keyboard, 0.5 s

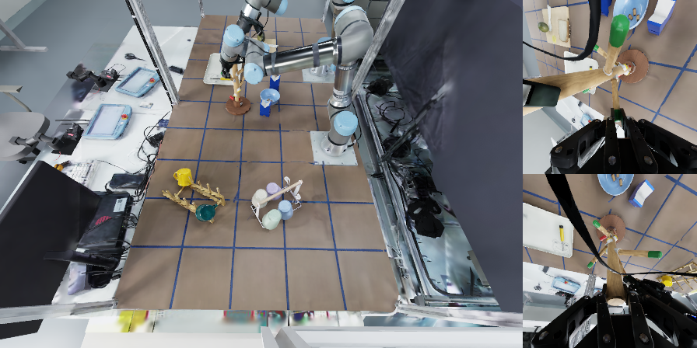R -132 632 1106, -48 86 -15, 31 0 -95, 35. L -184 714 1032, -29 85 45, 17 50 -85, 14. Camera 1015, 2 87 49, 100 -3 0

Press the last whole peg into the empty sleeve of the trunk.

R> x35 L> a3 r5 s3 j1 z20
